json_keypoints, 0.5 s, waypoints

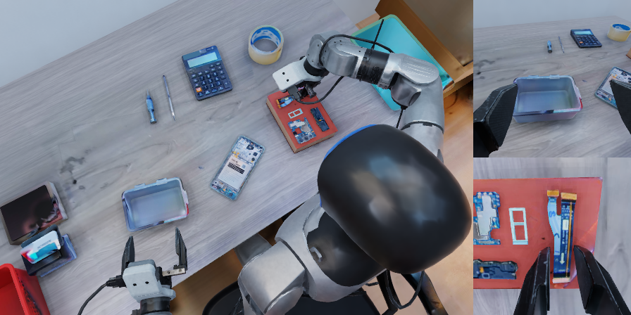R 305 -177 55, 2 22 -97, 99 -14 -1, 20. L 166 274 161, 89 -40 -24, -39 -92 6, 82. Camera 47 167 791, 26 -16 -95, -54 -84 0
{"right": {"points": [303.0, -204.2, 172.1, 285.3, -174.6, 55.4, 324.9, -180.3, 54.8]}, "left": {"points": [59.3, 321.9, 190.5, 145.4, 227.5, 164.3, 185.7, 321.3, 158.4]}}

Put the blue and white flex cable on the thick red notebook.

{"right": {"points": [303.3, -206.1, 168.5, 293.2, -178.8, 51.4, 319.4, -182.7, 51.2]}, "left": {"points": [59.3, 321.8, 190.6, 145.4, 227.4, 164.5, 185.7, 321.1, 158.6]}}
